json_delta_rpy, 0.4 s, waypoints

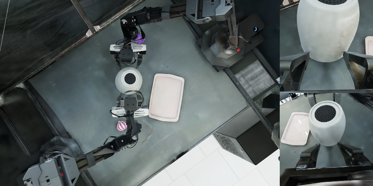R 164 -36 87, -57 39 -72, 57 82 0, 61. L 61 34 85, 69 -43 -58, -55 -83 -4, 61. Camera -18 26 1007, 6 -4 -100, -57 -82 0

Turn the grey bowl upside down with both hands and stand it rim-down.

{"right": {"position": {"x": -10.3, "y": 11.6, "z": -41.1}, "rotation": {"roll": -2.5, "pitch": 2.3, "yaw": 1.3}}, "left": {"position": {"x": 9.8, "y": -0.8, "z": -43.5}, "rotation": {"roll": -5.1, "pitch": 1.9, "yaw": -0.3}}}
